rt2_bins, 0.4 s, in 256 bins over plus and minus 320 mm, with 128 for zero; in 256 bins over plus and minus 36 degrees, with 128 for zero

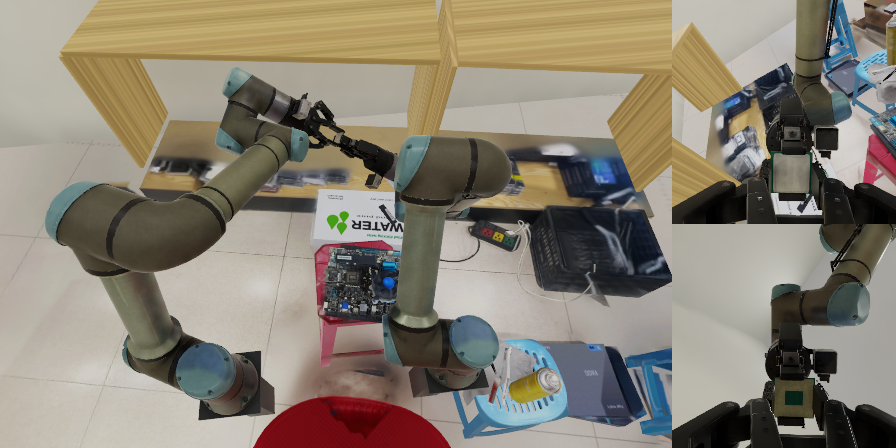R 565 -61 770, 6 78 62, -57 -48 66, 36. L 569 -49 779, -7 -78 -62, -82 40 -41, 36. Camera -181 10 1551, 52 -3 -86, -10 -99 -2

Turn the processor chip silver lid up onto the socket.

0 129 128 128 125 129 128 73 128 128 128 128 128 128 254
